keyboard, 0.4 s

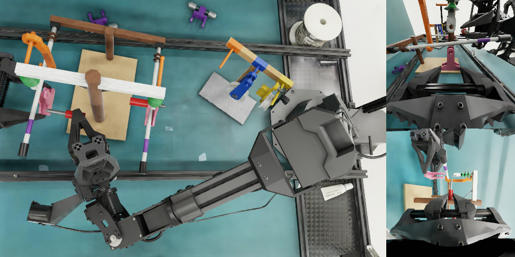R -67 599 144, -41 10 91, -2 -99 10, 12. L -149 687 200, 99 8 -10, -10 -1 -99, 53. Camera 758, 22 95 22, 98 -22 0

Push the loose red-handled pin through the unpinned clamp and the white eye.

R> a2 w9 x12 L> x12
